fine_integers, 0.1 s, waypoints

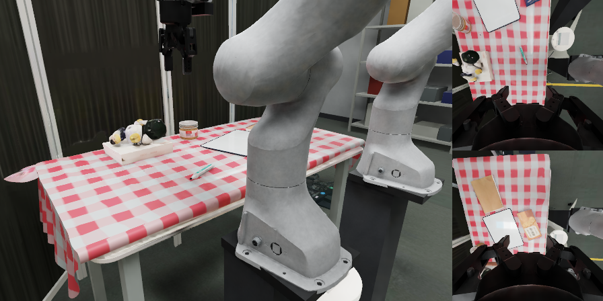R 341 -259 328, 4 -1 -100, -100 2 -4, 85. L 338 252 327, 4 1 -100, -100 2 -4, 85. Camera -323 641 378, 72 -60 -33, -64 -77 0
34065,-25933,32812,-21852,22235,-573,8498,33796,25153,32685,-21757,22229,-318,8492

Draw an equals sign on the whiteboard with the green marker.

34065,-25933,33412,-21852,22235,-573,8498,33860,24449,31685,-21757,22229,-318,4500
